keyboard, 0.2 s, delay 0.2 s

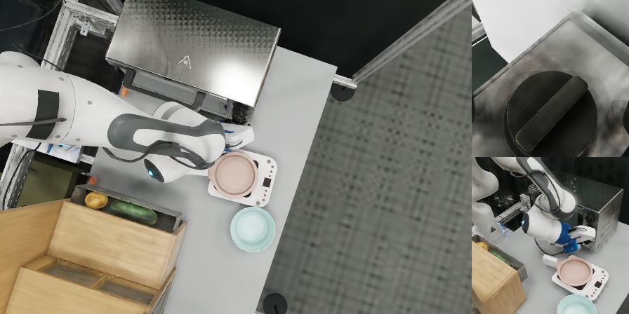R 1 866 127, 66 58 47, -72 66 19, 61. Camera 941, 0 100 4, 100 0 0

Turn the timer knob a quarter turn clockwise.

> x1
